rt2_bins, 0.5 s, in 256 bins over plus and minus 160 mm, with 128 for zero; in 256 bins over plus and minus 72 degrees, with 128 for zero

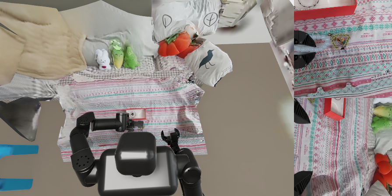R 277 -230 165, 83 12 -54, 14 -99 -1, 94. L 312 69 75, -3 -13 -99, -99 13 1, 10. Camera 17 -37 1486, 38 -2 -92, -5 -100 0

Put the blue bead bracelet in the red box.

0 128 128 128 128 128 128 0 149 118 139 126 128 132 255
